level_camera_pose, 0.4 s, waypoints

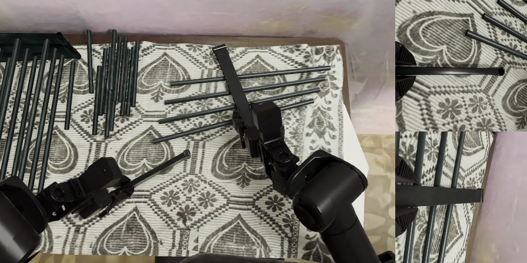R 89 820 272, -26 60 75, 94 0 33, 34. L -204 817 85, 41 89 23, 49 0 -87, 15. Camera 851, -4 96 26, 100 4 0
R522705318474560575594500533034 L449704271541589523549500413015

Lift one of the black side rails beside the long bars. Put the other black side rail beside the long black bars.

R522698318474561575594500533000 L449699271540589523549500413000
